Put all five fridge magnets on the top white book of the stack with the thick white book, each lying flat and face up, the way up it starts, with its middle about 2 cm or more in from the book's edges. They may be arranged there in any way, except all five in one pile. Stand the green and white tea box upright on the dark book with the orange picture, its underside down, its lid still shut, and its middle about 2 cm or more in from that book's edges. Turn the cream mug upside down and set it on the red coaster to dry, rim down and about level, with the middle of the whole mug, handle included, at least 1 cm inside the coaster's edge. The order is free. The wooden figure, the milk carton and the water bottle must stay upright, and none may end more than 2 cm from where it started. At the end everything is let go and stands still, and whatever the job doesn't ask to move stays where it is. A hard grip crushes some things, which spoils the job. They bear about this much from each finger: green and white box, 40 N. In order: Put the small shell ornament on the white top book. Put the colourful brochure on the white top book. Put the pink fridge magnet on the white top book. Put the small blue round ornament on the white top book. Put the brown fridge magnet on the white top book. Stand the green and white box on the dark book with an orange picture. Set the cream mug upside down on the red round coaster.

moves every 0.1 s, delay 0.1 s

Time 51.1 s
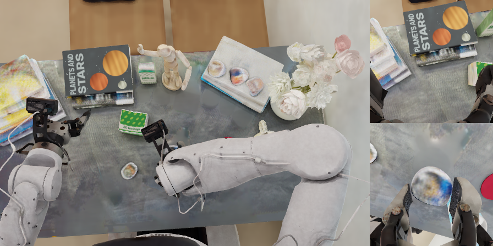C581 R495764269487595527588499547052e568662261 L419738298505558581600503492121e389727176

R514487520501508501500
R514489520501509501500e506482494
R517488523501510501500e505478493
R522485531503511500500
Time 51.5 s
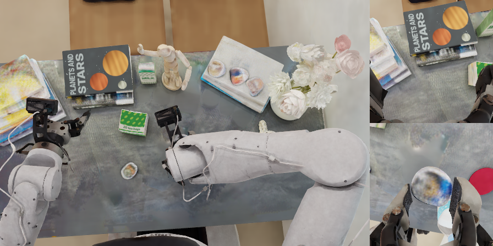C581 R502760277490595529594499534052e573657258 L419738298505558581600503492121e389727176

R515489522502508500500
R514490521501509500500
R517490524500511501500e501484494
R521489531502512501500e500480493
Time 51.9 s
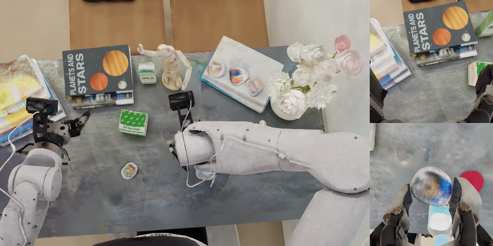C581 R510756287495595530598499518052e576652255 L419738298505558581600503492121e389727176

R515491524503508500500
R514493522502508500500
R517493526501510501500e498490497
R521492532501513500500e495487497
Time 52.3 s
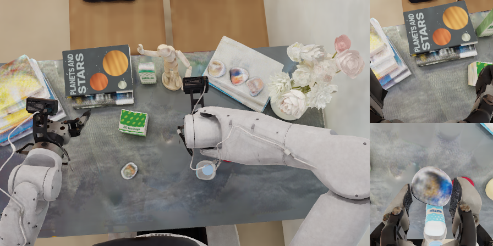C581 R517753297499594533600499505052e577647254 L419738298505558581600503492121e389727176

R515493523501508500500
R513495522501508500500
R517496526501510501500e493494500
R521497531501512500500e490493501
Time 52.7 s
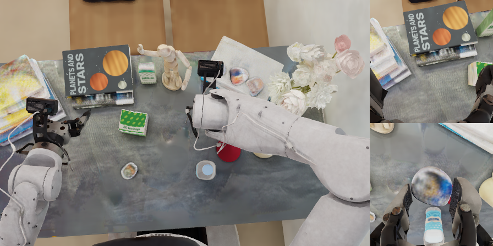C581 R525751308504594533600500490052e575645253 L419738298505558581600503492121e389727176

R515497522501508499500
R513498523502508500500
R517500525501511501500e489499503
R522502529501513500500e486500505
